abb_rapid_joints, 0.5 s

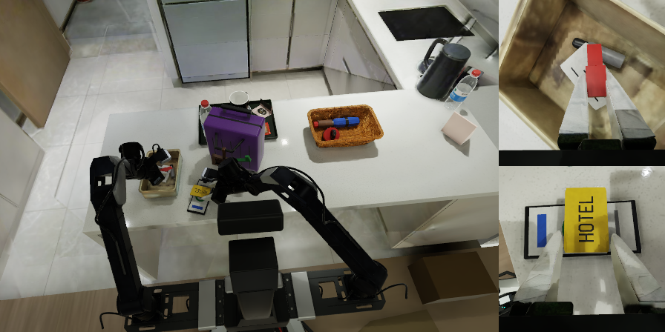R joints 46 149 -96 -12 16 -18, 384 144 44, 27 72 -64, 93 -36 0, 45. L joints 5 132 -77 4 -21 59, 487 321 61, 47 -32 -82, -79 -56 -24, 17. Camera -155 9 1018, 55 -3 -83, -9 -100 -2
T_ROB_R: MoveAbsJ [45.7,149.2,-95.6,-12.1,16.3,-17.6], vmax, fine, tool0;
T_ROB_R: g_MoveTo 44.8;
T_ROB_L: MoveAbsJ [5.2,131.8,-77.2,3.9,-20.9,59.4], vmax, fine, tool0;
T_ROB_L: g_MoveTo 16.7;

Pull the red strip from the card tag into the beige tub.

T_ROB_R: MoveAbsJ [45.7,149.3,-95.0,-12.9,16.3,-17.6], vmax, fine, tool0;
T_ROB_R: g_MoveTo 0.0;
T_ROB_L: MoveAbsJ [5.1,132.3,-77.1,3.7,-20.8,59.4], vmax, fine, tool0;
T_ROB_L: g_MoveTo 0.0;
